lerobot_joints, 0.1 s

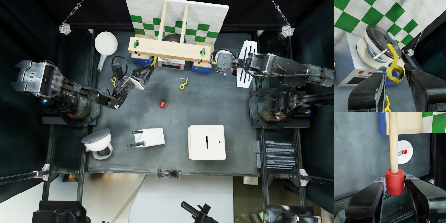R joints -11 -27 20 -19 82 -5, 116 -221 279, 36 18 -91, 93 -12 35, 23. L joints -5 1 58 -61 -70 -18, 148 108 174, 76 -64 -6, -42 -56 71, 23. Camera -200 22 1029, 18 1 -98, 2 -100 -1
{"right_j1.pos": -11.2, "right_j2.pos": -27.4, "right_j3.pos": 20.2, "right_j4.pos": -18.7, "right_j5.pos": 81.6, "right_j6.pos": -4.9, "right_grip.pos": 37, "left_j1.pos": -5.1, "left_j2.pos": 1.3, "left_j3.pos": 57.7, "left_j4.pos": -60.7, "left_j5.pos": -70.5, "left_j6.pos": -18.4, "left_grip.pos": 36}

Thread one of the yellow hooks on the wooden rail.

{"right_j1.pos": -11.2, "right_j2.pos": -27.9, "right_j3.pos": 20.2, "right_j4.pos": -18.8, "right_j5.pos": 81.3, "right_j6.pos": -4.8, "right_grip.pos": 0, "left_j1.pos": -4.9, "left_j2.pos": 0.0, "left_j3.pos": 55.6, "left_j4.pos": -58.3, "left_j5.pos": -76.8, "left_j6.pos": -29.5, "left_grip.pos": 0}
